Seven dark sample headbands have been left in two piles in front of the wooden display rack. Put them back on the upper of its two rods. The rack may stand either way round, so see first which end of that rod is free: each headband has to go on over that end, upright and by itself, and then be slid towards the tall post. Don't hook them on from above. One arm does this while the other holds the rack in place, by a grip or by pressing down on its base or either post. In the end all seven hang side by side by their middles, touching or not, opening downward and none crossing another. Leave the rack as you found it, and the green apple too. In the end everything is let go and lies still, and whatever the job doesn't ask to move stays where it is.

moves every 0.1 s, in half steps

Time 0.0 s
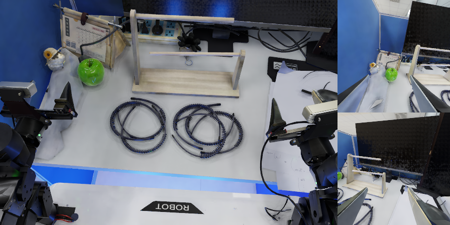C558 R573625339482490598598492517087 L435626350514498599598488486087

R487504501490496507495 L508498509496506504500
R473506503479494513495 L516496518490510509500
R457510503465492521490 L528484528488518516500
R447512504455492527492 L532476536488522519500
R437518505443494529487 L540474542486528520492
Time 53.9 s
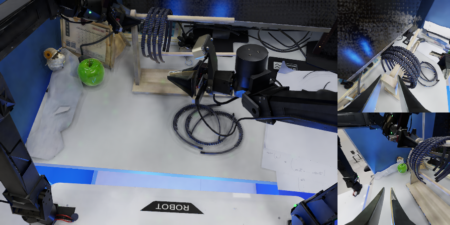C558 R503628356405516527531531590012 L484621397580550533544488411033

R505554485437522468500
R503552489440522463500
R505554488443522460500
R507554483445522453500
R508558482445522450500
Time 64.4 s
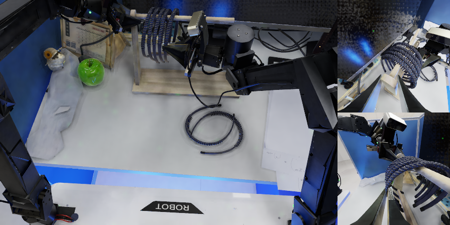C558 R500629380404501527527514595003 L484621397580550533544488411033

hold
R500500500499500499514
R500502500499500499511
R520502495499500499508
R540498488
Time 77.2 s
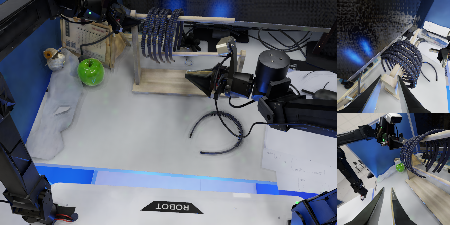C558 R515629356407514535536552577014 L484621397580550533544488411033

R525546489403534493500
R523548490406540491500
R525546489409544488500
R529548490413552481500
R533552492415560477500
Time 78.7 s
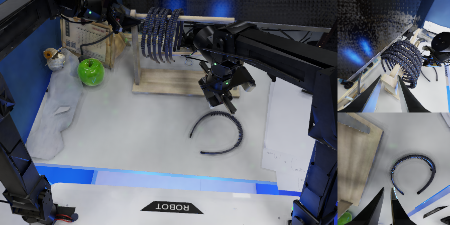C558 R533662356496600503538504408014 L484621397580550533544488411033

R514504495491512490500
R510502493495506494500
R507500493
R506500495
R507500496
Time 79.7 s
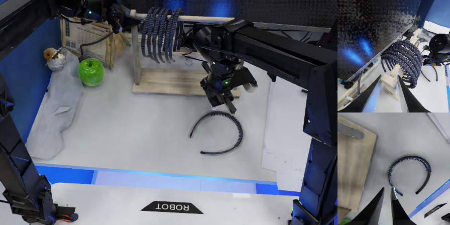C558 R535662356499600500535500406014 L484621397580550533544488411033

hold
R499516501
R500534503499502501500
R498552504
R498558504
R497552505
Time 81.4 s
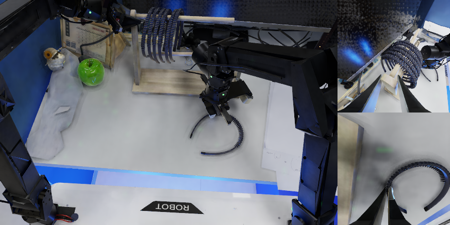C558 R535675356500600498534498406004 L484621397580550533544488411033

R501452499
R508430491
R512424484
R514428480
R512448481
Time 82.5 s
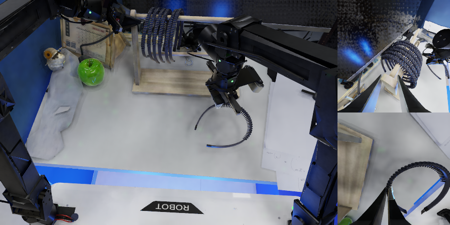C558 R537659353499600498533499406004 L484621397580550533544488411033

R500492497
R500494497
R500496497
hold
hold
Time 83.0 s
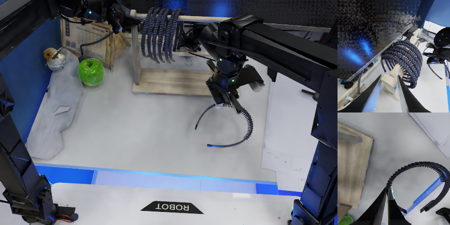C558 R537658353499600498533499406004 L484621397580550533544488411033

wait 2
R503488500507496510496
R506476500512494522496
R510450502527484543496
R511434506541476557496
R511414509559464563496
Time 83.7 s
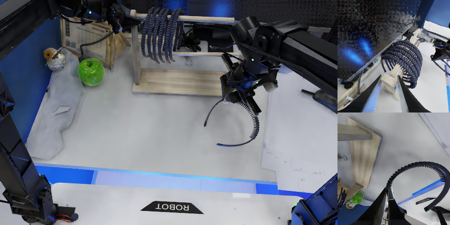C558 R540649352475596511538520410004 L484621397580550533544488411033

R509408510574458562496
R509404510588454553496
R509402510595452544496
R509400510602452530496
R509400508607454520496
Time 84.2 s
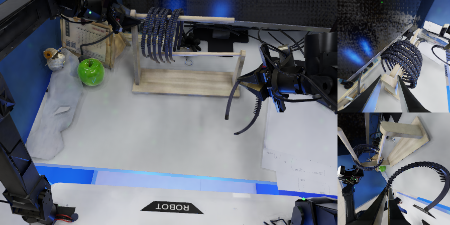C558 R545627352431553549540585465004 L484621397580550533544488411033

R512402511610456503496
R513404512612458491496
R514408522610462485496
R514416531604464485496
R514430555591470485496
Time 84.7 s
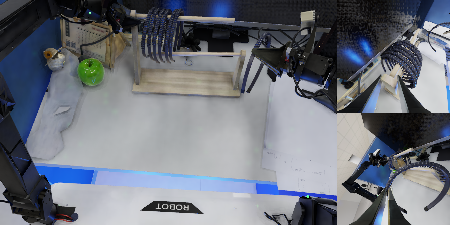C558 R549608358417514554543578545004 L484621397580550533544488411033

R513442574579474486496
R509456600562482488496
R505468614547486490496
R480492588532484493496
R455510554523478493496
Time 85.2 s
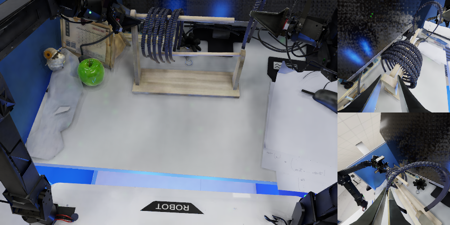C558 R551603380412503547540556573004 L484621397580550533544488411033

R444530512516482497496
R451544493511490498496
R455550486507498499496
R457552491507502499496
R452550492511498498496
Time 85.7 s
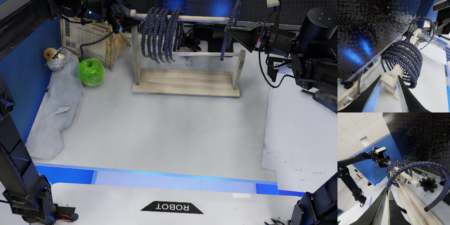C558 R537615378407502538534551579004 L484621397580550533544488411033

R446546494516494497496
R434540498524490494496
R425536503533488492496
R413524508533490492496
R410512513533494492496
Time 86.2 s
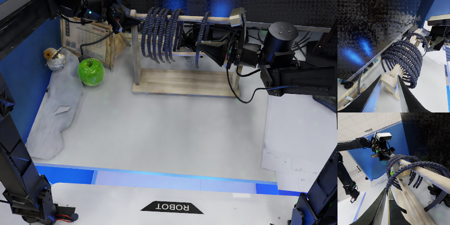C558 R519624378404502529528536589004 L484621397580550533544488411033

R424508514529496496496
R441510512524500497496
R463512512521502497496
R474508510519504497496
R488504508514502498496
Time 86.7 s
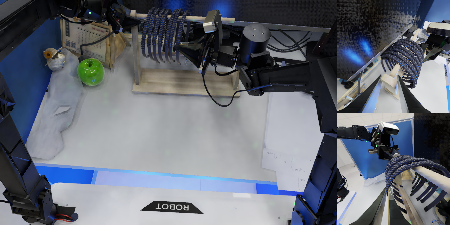C558 R508627379404502529528523593004 L484621397580550533544488411033

R494500505508502500496
hold
hold
hold
hold
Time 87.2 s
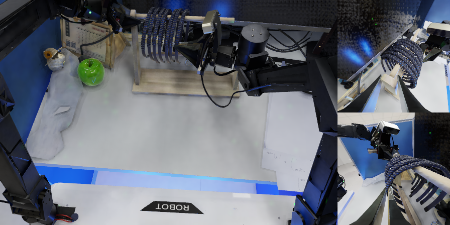C558 R507628380404501529529521593004 L484621397580550533544488411033

hold
hold
hold
hold
hold
R500500500500500500514
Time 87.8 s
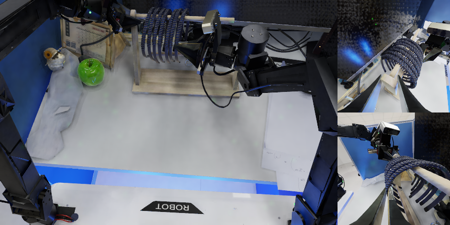C558 R507627380404501529529519594004 L484621397580550533544488411033

R500502500500500500510
R519500494500500500507 L500500500497500500515
R535500488 L500500500497500500515
R543496461 L503494500500502497511
R540488437 L513464499509506489500
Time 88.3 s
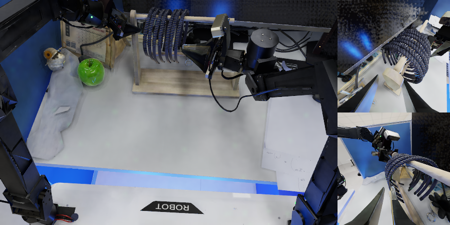C558 R513628376405501531531520593013 L482627397577556532547485413047

R532486410 L495450491512506489500
R527486398 L473446484509504492500
R521488409 L448446474504504496500
R516490424 L438452467
R510496448 L452460470
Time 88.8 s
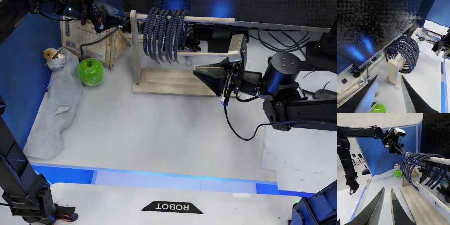C558 R519625356405500530530519594013 L472616394578552534546487412047

R506498465 L470468476
R504502483 L489484485
R502502493 L500488492
R500504497 L504490496
R500504497 L504490496
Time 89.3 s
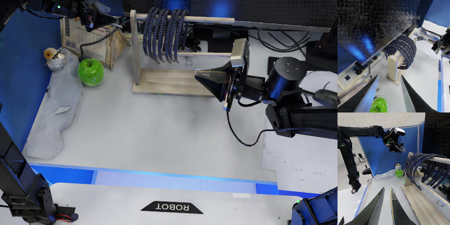C558 R519624353405500530529518594013 L469614392579552533545487412047

R500504497 L504492496
R500504497 L504492496
L503494497
L501496499
hold
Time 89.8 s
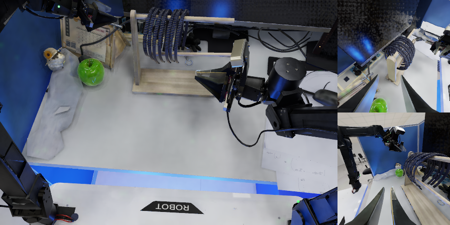C558 R519625353405500530529519594013 L470613392580551532544487411047

hold
hold
hold
hold
hold
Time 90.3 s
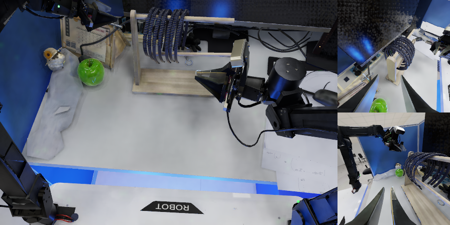C558 R519625353405500530529519594013 L470613392580551532544487411047

hold
hold
hold
hold
hold
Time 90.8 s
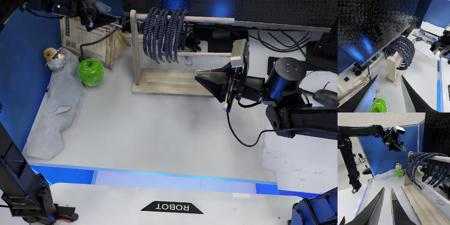C558 R519625353405500530529519594013 L470613392580551532544487411047

hold
hold
hold
hold
hold
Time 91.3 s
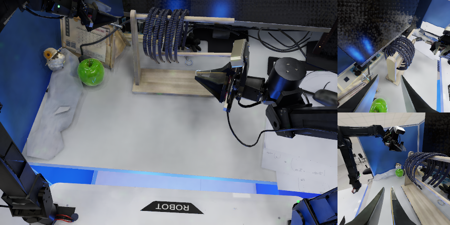C558 R519625353405500530529519594013 L470613392580551532544487411047

done
